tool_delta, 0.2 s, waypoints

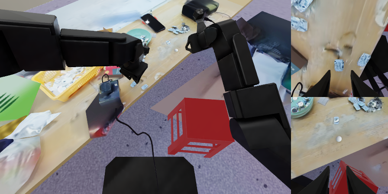R 195 386 472, -24 79 56, 92 0 39, 29. L -51 440 336, 0 100 0, 84 0 -54, 35. Base. Camera 479, 0 87 49, 100 0 0

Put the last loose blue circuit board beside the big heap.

R500500500500499499501 L500499511500500500501 B500500499
